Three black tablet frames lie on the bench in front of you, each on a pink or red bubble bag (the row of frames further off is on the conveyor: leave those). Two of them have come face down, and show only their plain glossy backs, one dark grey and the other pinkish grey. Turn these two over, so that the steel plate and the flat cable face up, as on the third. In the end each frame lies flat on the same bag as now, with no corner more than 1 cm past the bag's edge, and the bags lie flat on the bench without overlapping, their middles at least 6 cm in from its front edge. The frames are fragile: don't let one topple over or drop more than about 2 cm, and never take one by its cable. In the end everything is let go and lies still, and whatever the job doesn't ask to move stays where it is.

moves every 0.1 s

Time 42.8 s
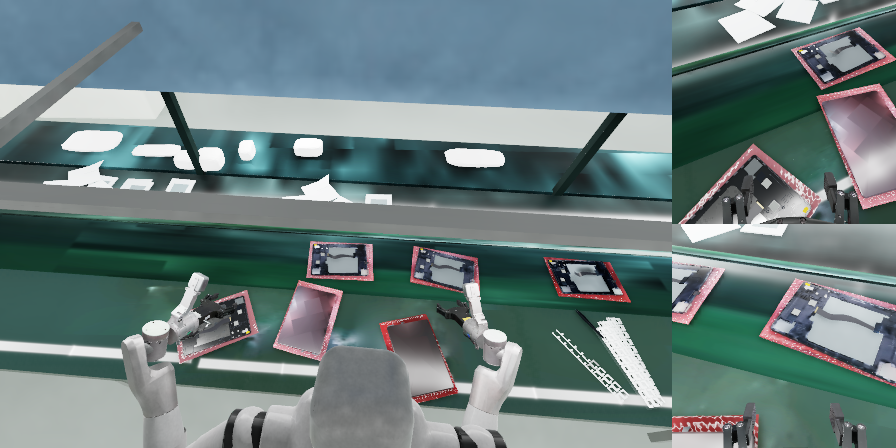C550 R605765377484560579598501519071e592757257 L413738365536560572590499456070e405739255

R494502500500495499492 L512505507500502501495
R489504500499489498492 L523511515500504501495
R486507499498485497484 L534515520499507501490
R487508499498484496488 L537516522499507502493e492494514
R486508500499483496481 L540517524500508502488e491493517
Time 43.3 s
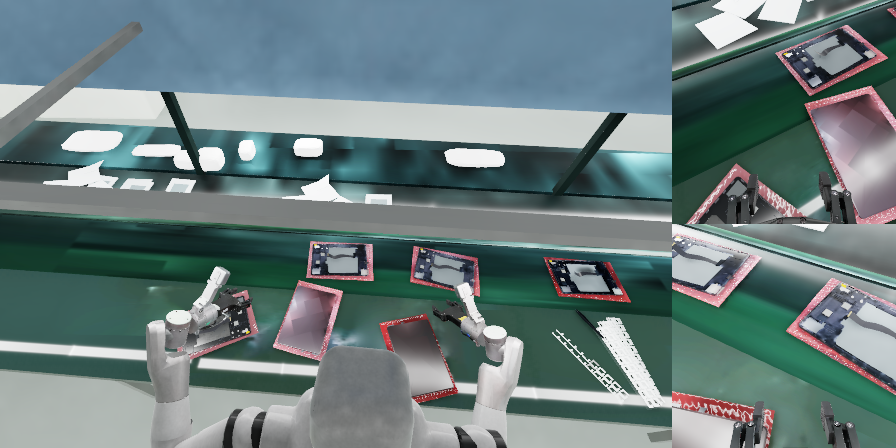C550 R598768377469562573591497541052e600754258 L426744374540561568586501449059e404740261

R486509500499482496486 L542521524499509503491
R486510500498481496479 L545522526499510502486
R487511500498480496485 L547522527499511502490
R489511501498479495478e535478514 L547523528499511502484
R490512501498479495484e536475516 L547524530499511503488
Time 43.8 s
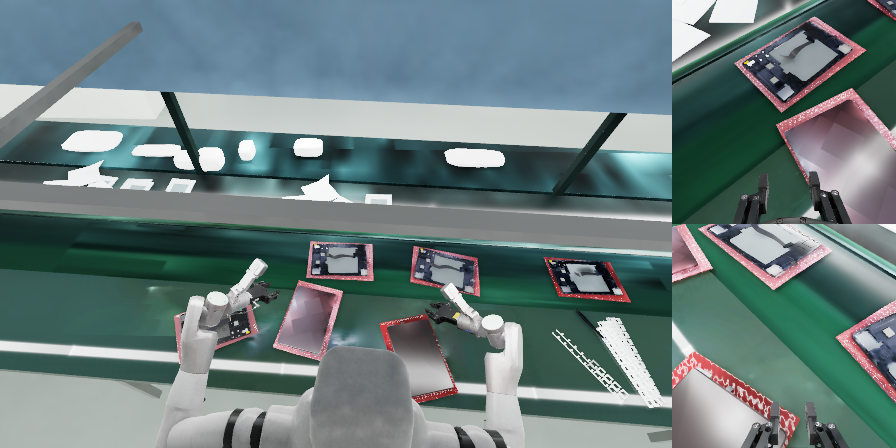C550 R589773376449566556570494571021e613747263 L449757387549564559575503434037e404740276

R495514501498479494482 L547525530499512503481
R494514501499479495489 L547525530500513503486
R494513502499480496490e520478527 L546526528499514503480
R495514502499480496500e519477529 L545527527499515504486
R501514502499480494500 L541528526499516504483
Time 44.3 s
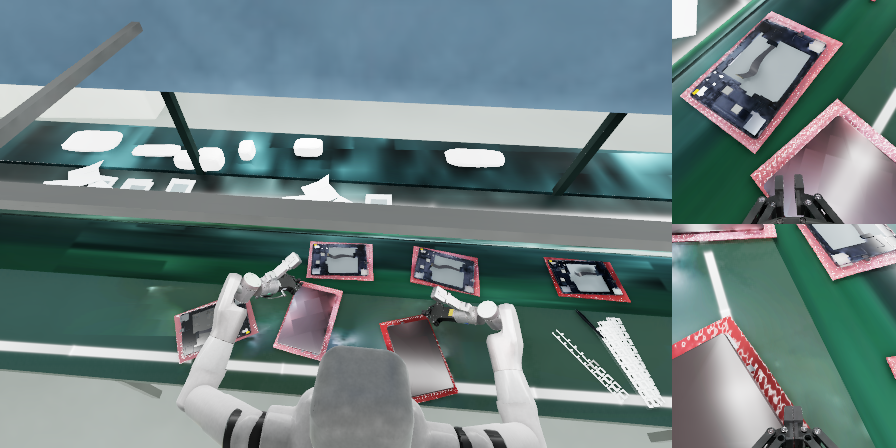C550 R585782375437571531537492593000e623737275 L471771401557569545556507418007e411739298

R500513503499481495500 L540529524499517504490
R499511504499483496500 L533530522498518505500
R497511504499484497500e506479530 L530531519498519505500
R500510504499486497500 L519528514499518505500
R505509504500488496500 L512526508498518504500
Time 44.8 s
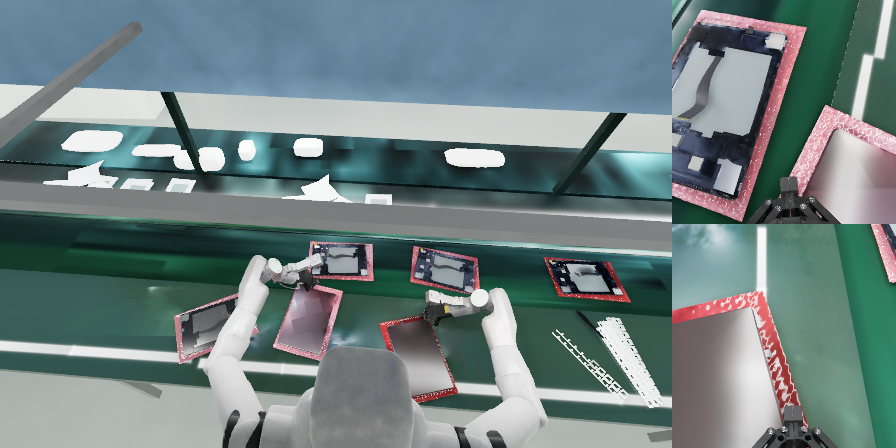C550 R584789375435575510507493599000e624730289 L485787409563575522525508403000e424735317

R503503503500493498500 L504514505499509503500
R503499503e503491507 L501503503e501492507
R503498502 Le497495502
R502499501 L497501500
hold
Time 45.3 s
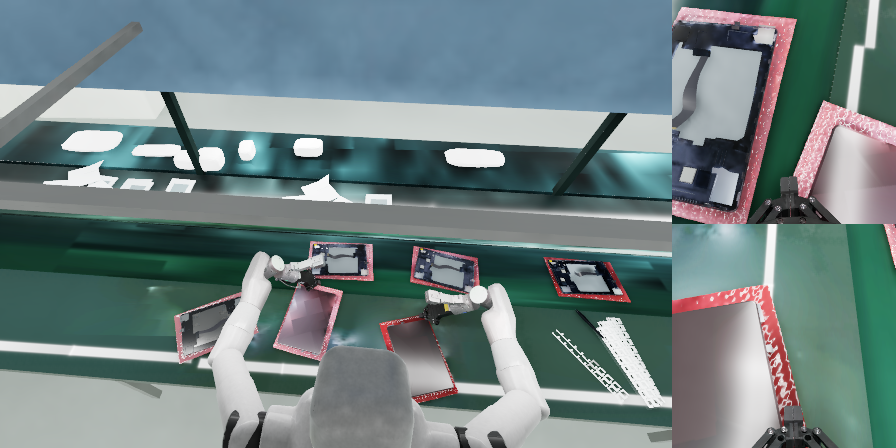C550 R584790375436576507503493600000e625726292 L486789410562576519520508402000e426733321

hold
hold
hold
R500500501 L501500499
R500501501 L503501498
R500502502 L504502498
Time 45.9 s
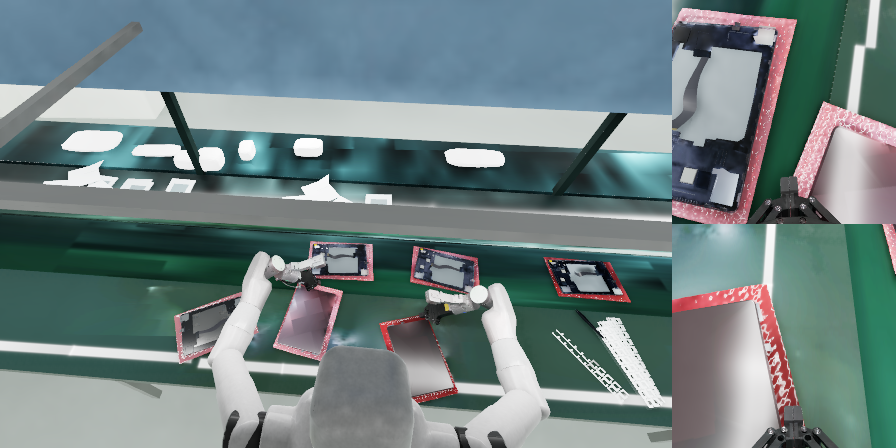C550 R585790376436576508503493600000e625726293 L486789410562576519521508402000e426733321

R499502501e505489503 L503503497
R498502501e507487504 L503502497e496495501
R504502501 L503502497e495494502
R502500502 L501502498
R501501501 L502501499
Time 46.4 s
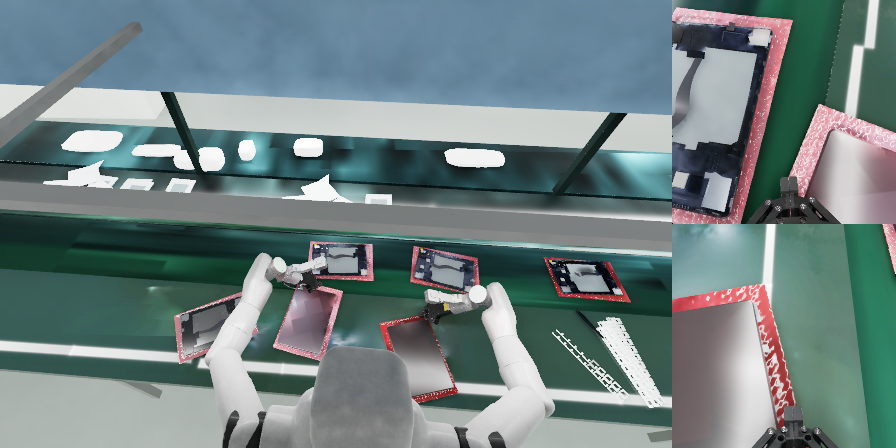C550 R584790376436576508503493600000e626723294 L488790408562576519521508402000e425732320

R500503501e504491503 L502502499
R500504501e504490504 L501504499
R504504500 L501505499
R503503501 L501505500
R501504500 L501506500e499495503
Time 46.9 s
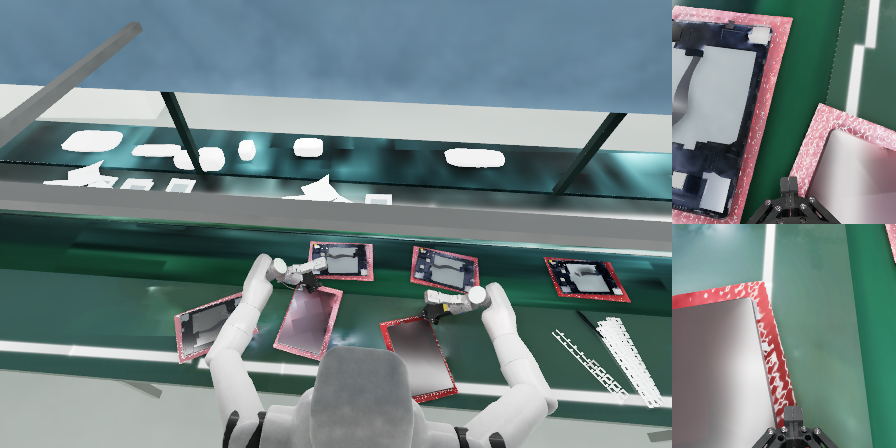C550 R584792377435576508503493600000e627721295 L488792408562576519521508402000e425732320

R500504500e502493503 L501505499e498495503
R499505500e502492504 L498504500
R503504500 L499503501
R502503501 L500504501
R502504500 L501504500
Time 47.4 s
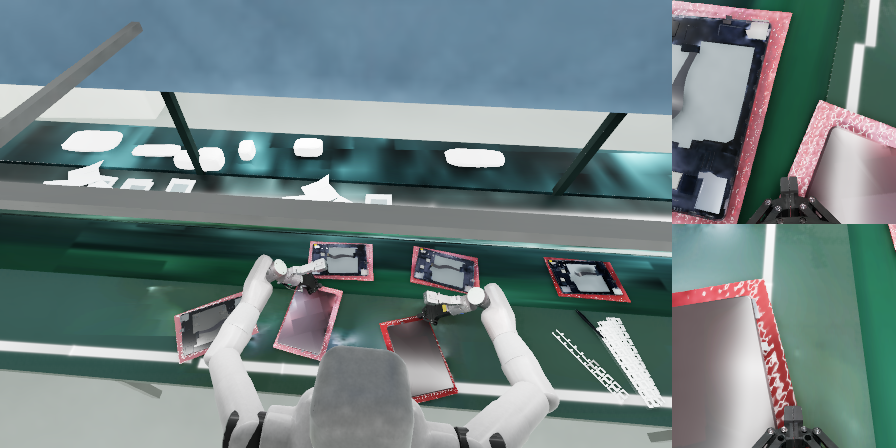C550 R584793377435576508503493600000e627719296 L488793408562576519521508402000e424731321

R501506500 L502505500
R500500500 L500500500
R500500500 L500500500
R500500500
hold
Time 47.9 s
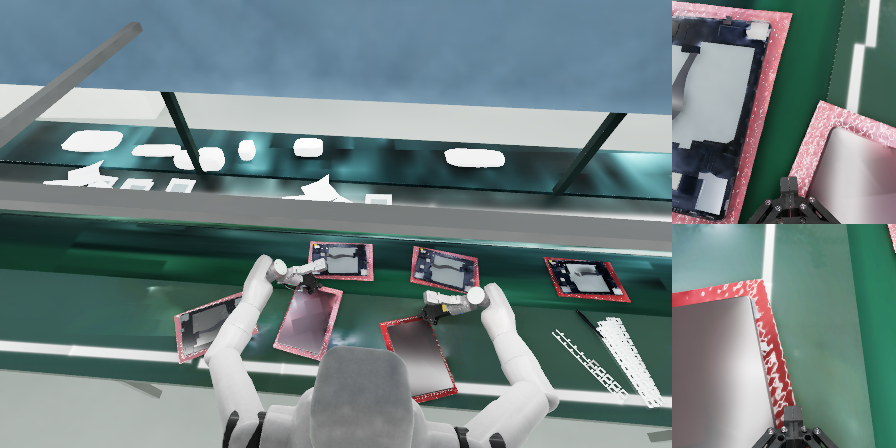C550 R584793377435576508503493600000e627719296 L488793408562576519521508402000e424731321

hold
L500500498
L499499497
L498500492499503500500
L497500489499505499500
L495500486500506499500
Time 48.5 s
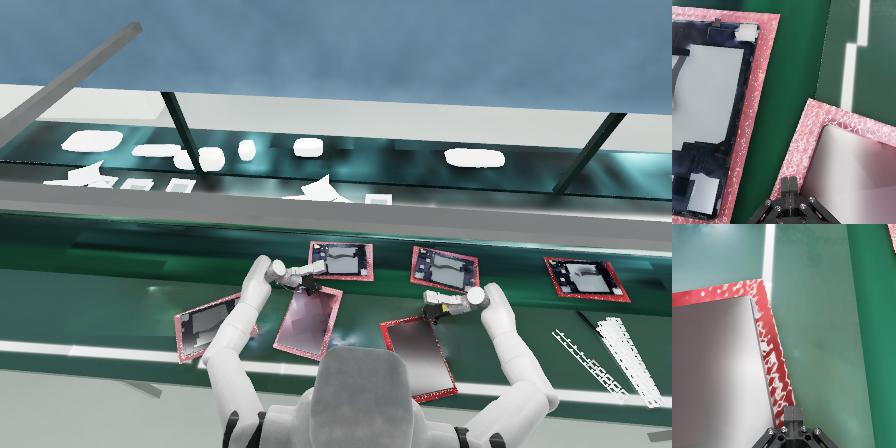C550 R584793377435576508503493600000e627719296 L487793405564575516516507402000e423731320

L494501483500506500500
L494502479500506501500
L494502477500507501500e484494492
L493503474499507500500e482493491
L491503475499506501500
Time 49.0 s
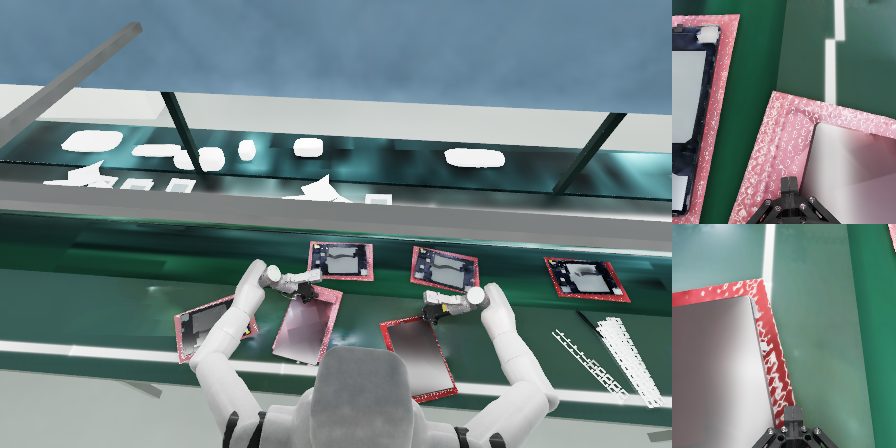C550 R584793377435576508503493600000e627719296 L484792396565575510505508400000e416729316

L491503474499506501500
L492503473499507500500
L492503474499507500500
L492503475499506501500
L493503477499506501500
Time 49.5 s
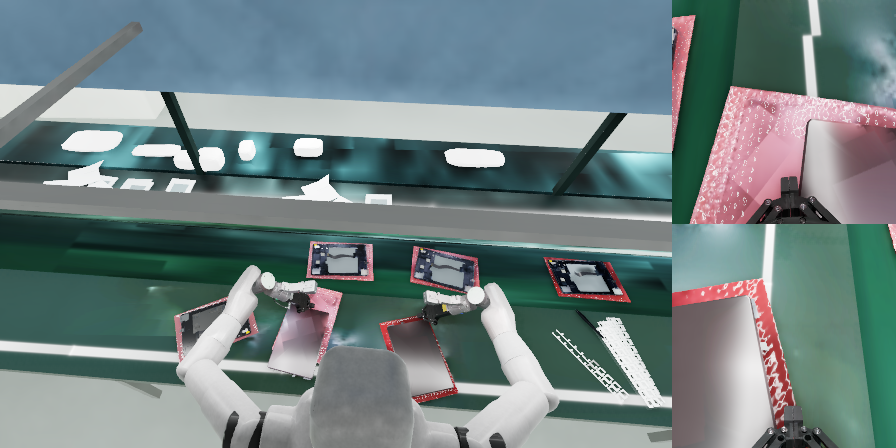C550 R584793377435576508503493600000e627719296 L481792384565576503495508400000e410727311

L494503478499507500500e489490495
L496503482500507500500e491489498
L494503486500507501500
L497501492500504500500
L499501497
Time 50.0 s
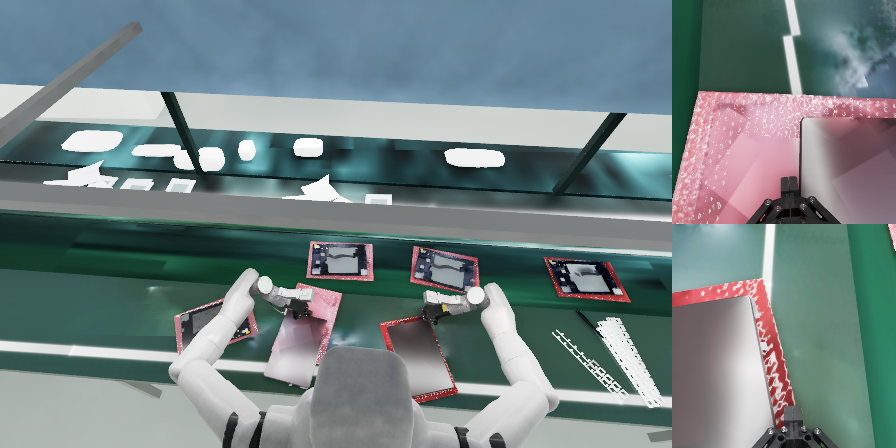C550 R584793377435576508503493600000e627719296 L479793378565576496486508401000e407725309

hold
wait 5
R499500495 L499500496
R498499490 L499499495
R497500486 L498499494
R497500486 L497500494
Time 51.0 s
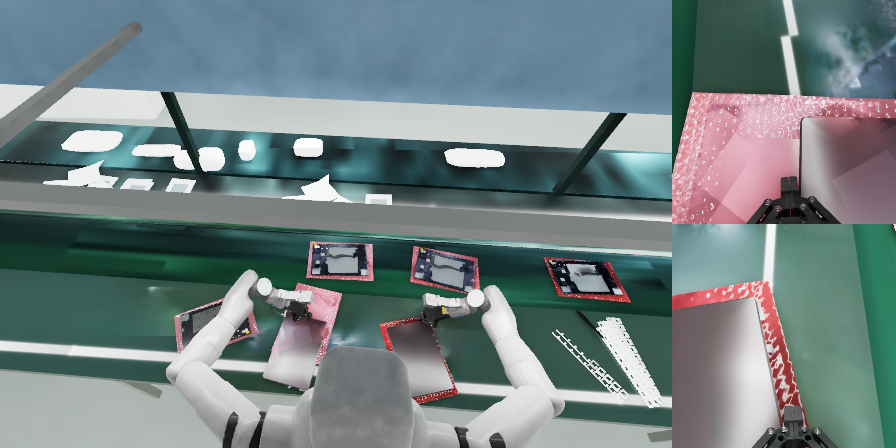C550 R583793374436576508503492600000e629718293 L479793376566575496485508401000e405724308

R497500485 L497500493e493491497
R497500485e509490491 L497500492e492490497
R499503490489513502500e506493495 L496500491
R503507494477526503500 L496500491
R502507493484517502500 L496500490
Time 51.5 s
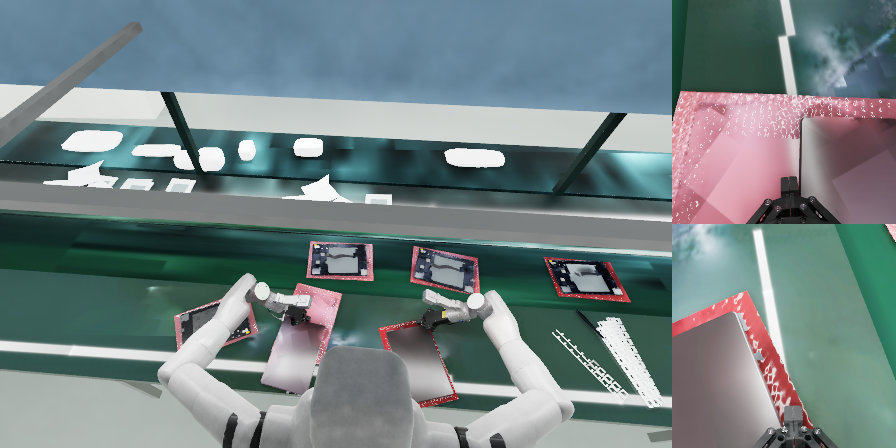C550 R582793370435575509524510597000e632716290 L478793372566575496485508401000e402721305

R502507489495504500500 L496500490
R502506486498500499514 L496500490
R502505484499500499508 L496500490
R501505484500500499516 L496500490
R500505483500500499511 L497500490
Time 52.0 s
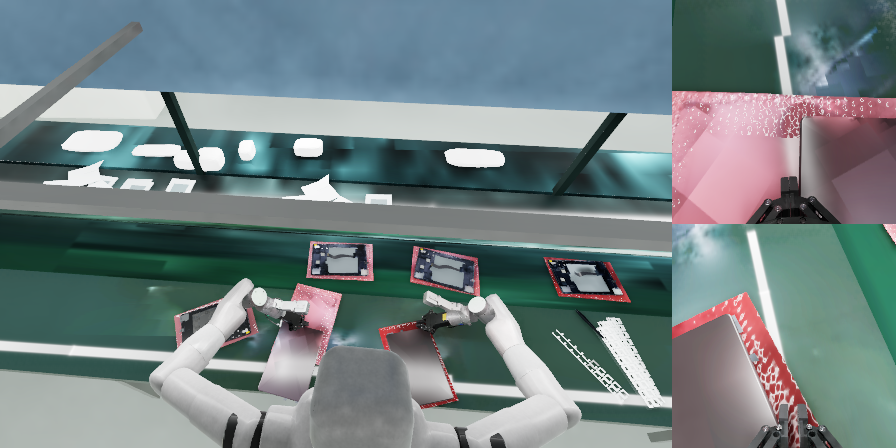C550 R582793368435575512527508596012e634715286 L476793366566575496485508401000e399719302

R500505482499499499521 L497500491
R499506482498499499515 L497500492e495492496
R499506483499500499521 L497500493e495492497
R498507483499500500515 L496500493
R498508482498499500521 L497500494
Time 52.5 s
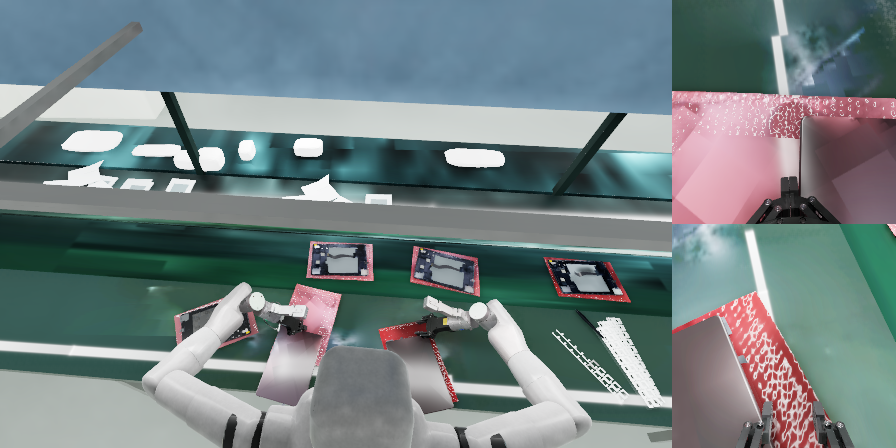C550 R581792364436575515527505596041e636713282 L475793363566575496485508401000e397717300

R497508482498499499515e504494494 L498500494
R498505486497499499521 L499501496
R500501491497499499515 L499501498
R501501493497499500509
R501502496
